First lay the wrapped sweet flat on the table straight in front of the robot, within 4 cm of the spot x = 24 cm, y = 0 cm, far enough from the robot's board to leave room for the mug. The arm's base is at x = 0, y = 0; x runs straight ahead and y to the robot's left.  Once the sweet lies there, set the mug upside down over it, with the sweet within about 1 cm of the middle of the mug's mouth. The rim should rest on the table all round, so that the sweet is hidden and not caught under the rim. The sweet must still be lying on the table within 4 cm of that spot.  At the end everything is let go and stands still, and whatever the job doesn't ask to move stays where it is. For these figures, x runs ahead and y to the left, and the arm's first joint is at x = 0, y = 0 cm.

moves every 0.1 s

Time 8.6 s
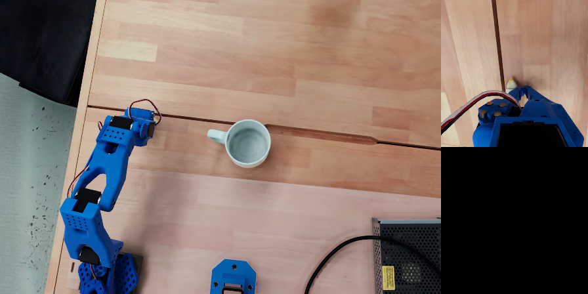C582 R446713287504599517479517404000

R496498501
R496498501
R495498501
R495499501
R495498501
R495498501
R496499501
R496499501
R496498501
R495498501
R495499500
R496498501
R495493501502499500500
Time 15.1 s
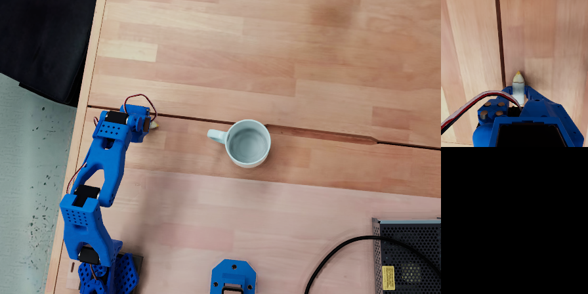C582 R444713288503599513482514403015

R495499499
R495499499
R495499498
R495499499
R495499499
R495499499
R495499499
R495499499
R495498499499498500504
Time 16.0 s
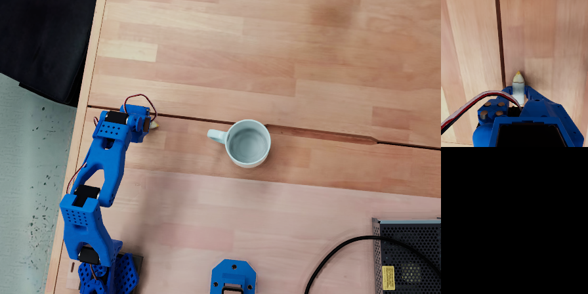C582 R444713288503599513482514403015

R495497498
R495491498501497500516
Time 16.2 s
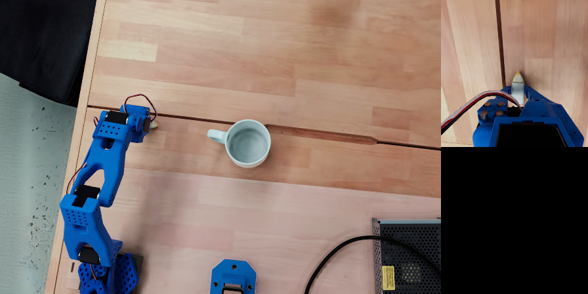C582 R444713287502599513482513403020

R495485497503497499514
R497478496509502499513
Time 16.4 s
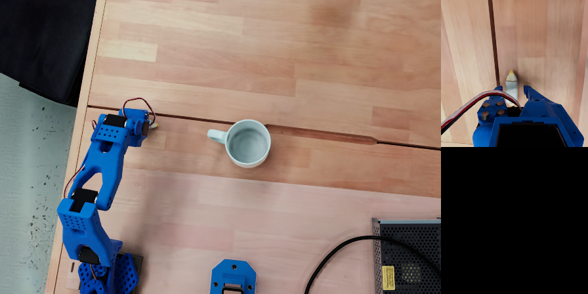C582 R443711285503599513482513403030

R500473496514506499506
R507477494517516500508
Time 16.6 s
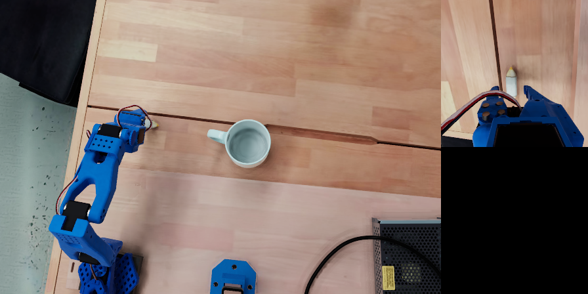C582 R443707284504597523476523406035

R514482493520525502506
R518486490521530504510
